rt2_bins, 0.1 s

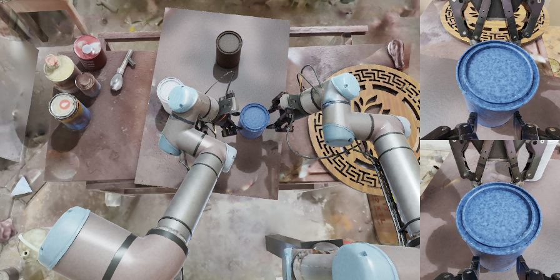R 520 -112 178, 0 50 -87, 100 0 0, 50. L 519 1 171, 0 -61 -79, -100 0 1, 50. Camera 214 160 1171, 24 -6 -97, -7 -100 4

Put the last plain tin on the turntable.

0 131 128 125 128 128 128 110 131 128 125 128 128 128 109
